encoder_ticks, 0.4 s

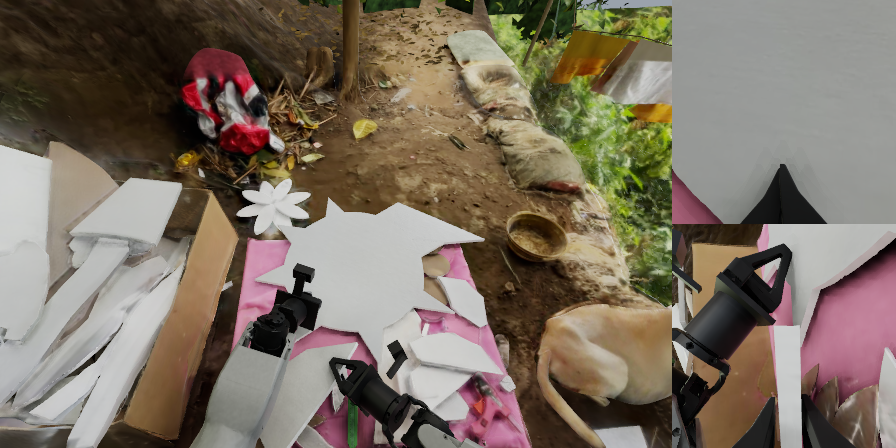R joints 13 -29 41 113 -93 -2 -14, 377 56 76, 66 66 -35, -14 -35 -93, 16. L joints -7 13 -14 -100 6 39 6, 556 124 28, 73 -27 -63, -36 -93 -1, 0. Torso joints -520. Base. Camera 159 61 767, 65 -1 -76, -1 -100 0
2200,1720,2513,3336,986,2030,1887,16,1965,2195,1886,907,2114,2489,2121,0,-520,0,0,2048

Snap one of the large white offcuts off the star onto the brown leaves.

2200,1720,2513,3336,987,2032,1884,72,1958,2193,1886,914,2114,2500,2116,0,-520,0,0,2048
